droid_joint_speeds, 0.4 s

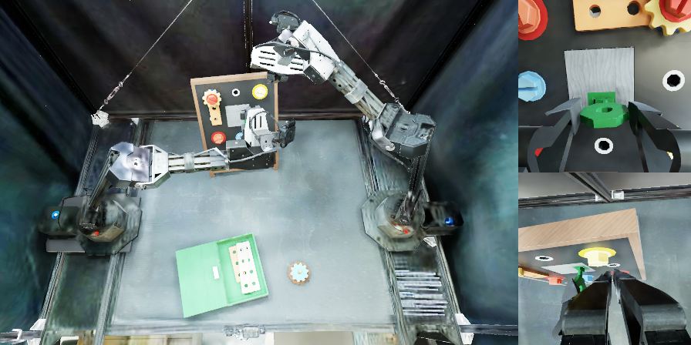R joints -34 19 -47 -10 94 57, 306 -62 342, 35 22 -91, 0 -97 -24, 0. L joints 8 36 -31 62 96 -1, 256 17 234, 85 25 -46, 48 1 88, 40. Camera -286 -20 962, 44 -1 -90, -1 -100 0

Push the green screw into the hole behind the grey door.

[0.10, 0.11, -0.06, 0.01, 0.02, 0.28, 1.00, 0.00, 0.00, 0.01, 0.00, 0.00, -0.01, 1.00]
